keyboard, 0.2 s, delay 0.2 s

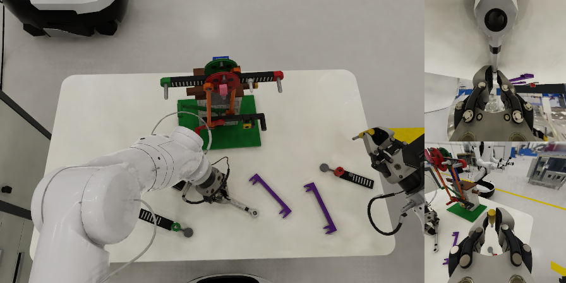R 351 636 288, -54 4 84, 84 0 54, 13. L 34 881 206, 45 87 -22, 44 0 90, 9. Camera 897, 0 92 39, 100 0 0

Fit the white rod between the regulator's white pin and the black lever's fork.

R> x13 L> r12 x9
